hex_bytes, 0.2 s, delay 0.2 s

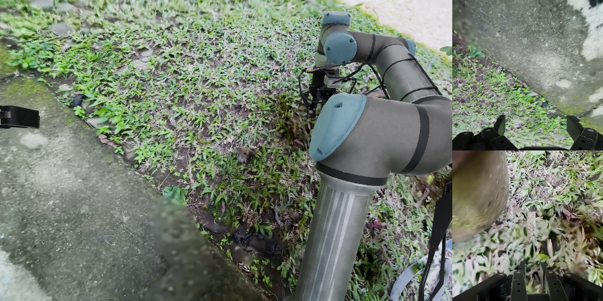R 321 868 606, 0 90 -44, -100 0 0, 24. L -363 465 306, -1 88 47, -100 -1 0, 87. Camera 884, 2 88 48, 100 -2 0

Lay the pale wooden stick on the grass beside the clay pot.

84F7FF770800800800FF2800800800800800800008
